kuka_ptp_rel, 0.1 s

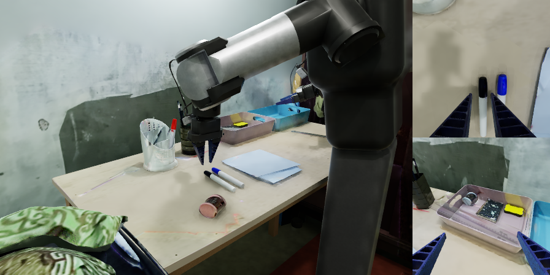R joints 43 -54 -7 -133 -23 3 -65, 331 -327 173, 92 23 -32, 24 -97 -3, 103. L joints -57 49 -56 -100 63 87 47, 364 156 55, 7 -2 -100, -30 -95 -1, 30. Camera -187 873 435, 58 -75 -32, -80 -60 -1

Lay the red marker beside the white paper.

L: PTP_REL {A1 1.34, A2 1.93, A3 0.41, A4 -3.40, A5 -2.78, A6 -2.37, A7 -0.71}
L: GRIP(30.1)
